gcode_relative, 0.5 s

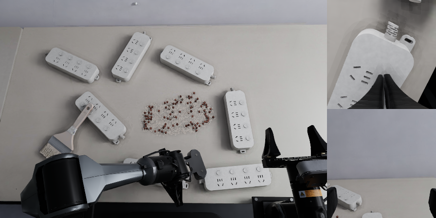R 188 -285 250, 100 8 -1, 8 -99 -9, 100. L 98 3 43, 1 -3 -100, -95 -31 0, 0. Camera 3 2 875, 36 3 -93, 1 -100 -3

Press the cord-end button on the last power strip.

T2 G91 G1 X-6.6 Y21.7 Z60.6 A-0.3 B0.1 C0.0 S54.0
